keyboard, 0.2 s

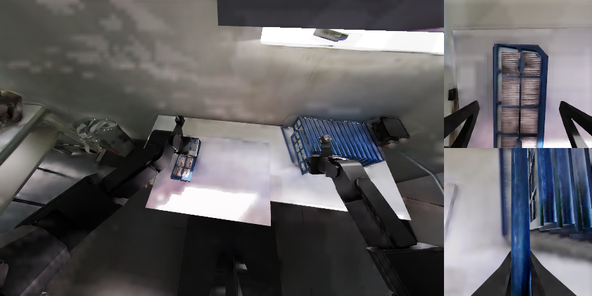R 352 555 230, -1 85 53, 100 0 2, 17. L -172 521 281, 8 94 34, 99 -3 -15, 98. Base. Camera 634, -3 88 47, 100 3 0

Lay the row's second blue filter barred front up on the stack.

R> a17 r14 s3 q1 j2 x17 L> d20 r18 w7 i2 q3 l5 z2
